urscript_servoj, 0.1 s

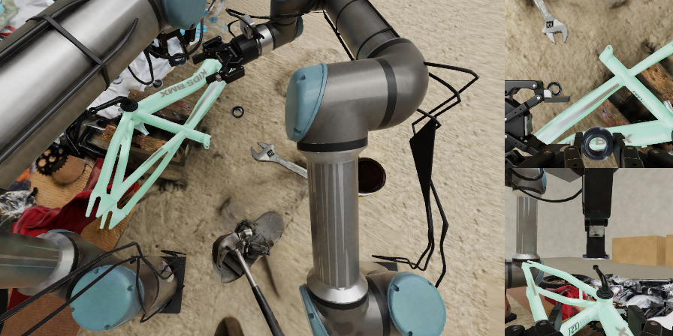R joints 99 -34 48 -14 -24 0, 559 167 220, -54 84 0, 84 54 -1, 76. L joints 66 -85 92 -97 -90 -57, 537 205 293, 1 -1 -100, -54 84 -1, 36. Camera 86 7 762, 33 2 -94, 2 -100 -1
servoj([1.7262, -0.5933, 0.8392, -0.2463, -0.4232, 0.0039]) # right
rq_move(35) # right
servoj([1.1541, -1.4821, 1.6008, -1.6959, -1.5741, -0.9890]) # left
rq_move(149) # left

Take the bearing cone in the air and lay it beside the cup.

rq_move(36) # right
servoj([1.1457, -1.4863, 1.6047, -1.6929, -1.5737, -0.9991]) # left
rq_move(254) # left
